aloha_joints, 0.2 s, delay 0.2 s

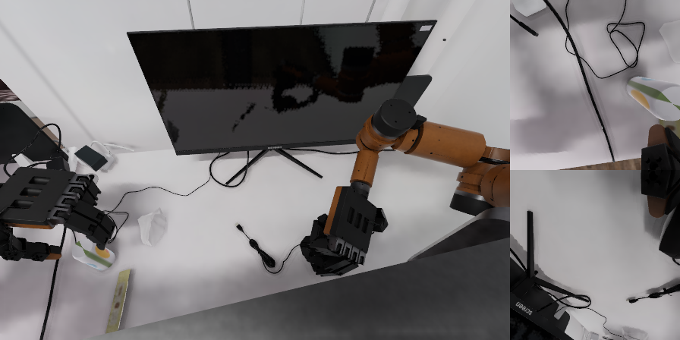R joints 122 -67 48 90 116 -84 53, 273 -236 45, 34 34 -88, 47 -87 -15, 55, tips -88 -69 152, -120 -143 148, -82 -145 149, -37 -90 43, -19 -109 35. L joints -76 -57 -119 98 -126 -99 -103, 364 357 142, -32 9 -94, 37 -90 -21, 77, tips -93 68 154, -122 150 155, -97 168 153, -37 91 42, -19 109 35. Torso joints 500. Base. Head -12 55. Camera 96 -13 705, 56 -12 -82, -21 -98 0
[-1.330, -0.996, -2.081, 1.709, -2.190, -1.729, -1.800, 0.51, -0.093, 0.068, 0.154, -0.122, 0.150, 0.155, -0.097, 0.168, 0.153, -0.037, 0.091, 0.042, -0.019, 0.109, 0.035, 2.136, -1.167, 0.833, 1.576, 2.029, -1.464, 0.926, 0.37, -0.088, -0.069, 0.152, -0.120, -0.143, 0.148, -0.082, -0.145, 0.149, -0.037, -0.090, 0.043, -0.019, -0.109, 0.035, 0.500, 0.000, 0.000, 0.000, -0.211, 0.959]

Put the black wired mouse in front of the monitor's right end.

[-1.400, -0.952, -2.156, 1.793, -2.247, -1.726, -1.997, 0.50, -0.093, 0.069, 0.153, -0.123, 0.150, 0.155, -0.097, 0.168, 0.153, -0.037, 0.091, 0.042, -0.019, 0.109, 0.035, 2.004, -0.991, 0.948, 1.601, 2.099, -1.538, 0.806, 0.35, -0.088, -0.068, 0.153, -0.120, -0.143, 0.147, -0.082, -0.145, 0.149, -0.037, -0.090, 0.043, -0.019, -0.109, 0.034, 0.500, 0.000, 0.000, 0.000, -0.211, 0.959]
